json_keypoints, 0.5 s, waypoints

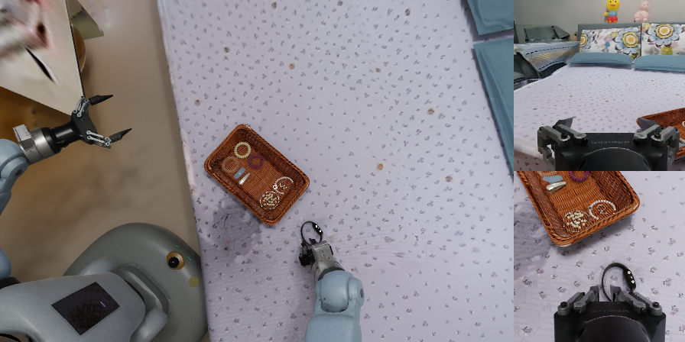R 509 -278 71, 16 30 -94, 89 -46 0, 18. L 419 325 248, 92 -27 -29, -29 -96 0, 104. Camera 453 -126 1166, 10 9 -99, 68 -73 0
{"right": {"points": [489.7, -313.7, 183.7, 491.9, -268.7, 70.8, 525.8, -286.5, 70.9]}, "left": {"points": [308.9, 357.6, 282.7, 401.1, 265.5, 247.6, 436.7, 383.9, 248.2]}}

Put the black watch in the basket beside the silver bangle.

{"right": {"points": [493.1, -302.9, 132.3, 494.9, -257.9, 19.4, 528.7, -275.6, 19.4]}}
